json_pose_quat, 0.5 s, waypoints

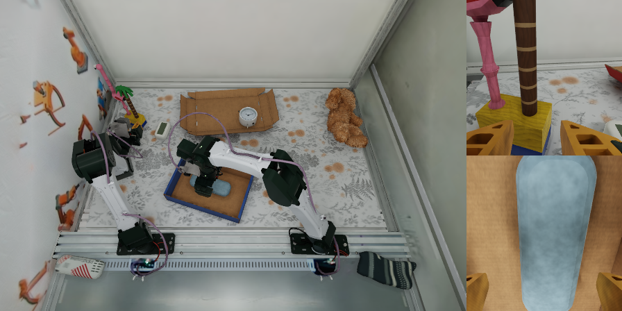R 215 86 64, 3 3 -100, 96 -29 2, 79. L 478 422 77, 99 -14 -3, -14 -99 1, 34. Camera -179 -1 946, 50 0 -87, 0 -100 0
{"right": {"position": [0.215, 0.086, 0.064], "rotation": [0.004, -0.802, -0.598, -0.021], "gripper": 0.079}, "left": {"position": [0.478, 0.422, 0.077], "rotation": [0.052, 0.717, -0.050, 0.693], "gripper": 0.034}}

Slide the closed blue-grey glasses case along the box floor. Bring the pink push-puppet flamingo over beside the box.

{"right": {"position": [0.210, 0.078, 0.063], "rotation": [-0.003, -0.799, -0.601, -0.002], "gripper": 0.080}, "left": {"position": [0.479, 0.426, 0.085], "rotation": [0.040, 0.709, -0.041, 0.703]}}
